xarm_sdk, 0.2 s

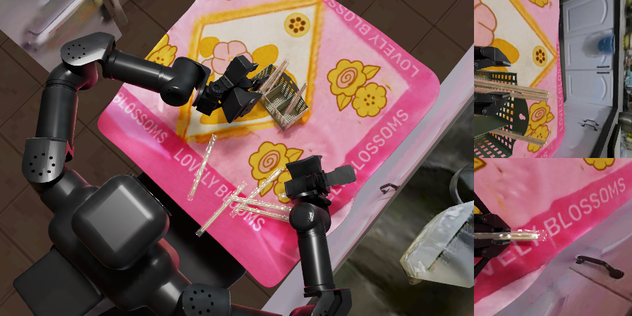R 497 -281 56, 38 -25 -89, -54 -84 1, 9. L 592 87 173, 84 -11 -53, -13 -99 0, 37. Camera 196 -193 1473, 12 12 -99, 68 -74 0
right.set_servo_cartesian([497.0, -280.8, 56.4, 179.5, -27.3, -32.2])
right.set_gripper_position(75)
left.set_servo_cartesian([591.9, 86.8, 172.9, -179.6, -58.0, -7.8])
left.set_gripper_position(303)

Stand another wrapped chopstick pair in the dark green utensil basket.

right.set_servo_cartesian([499.3, -275.1, 81.4, 179.6, -32.1, -28.9])
right.set_gripper_position(0)
left.set_servo_cartesian([578.0, 95.0, 177.7, -179.6, -55.5, -6.4])
left.set_gripper_position(308)
